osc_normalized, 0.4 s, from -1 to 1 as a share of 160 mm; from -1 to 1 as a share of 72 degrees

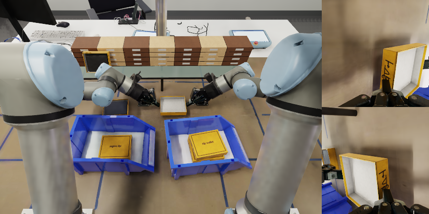R 584 -139 48, -8 76 -64, -8 -65 -76, 0. L 582 16 48, -7 -76 -64, 9 -65 76, 0. Camera 0 0 759, 62 0 -78, 0 -100 0

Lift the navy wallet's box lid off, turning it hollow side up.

[0.004, -0.007, -0.089, 0.000, 0.000, 0.000, 1.00, -0.001, 0.008, -0.087, 0.000, 0.000, 0.000, 1.00]
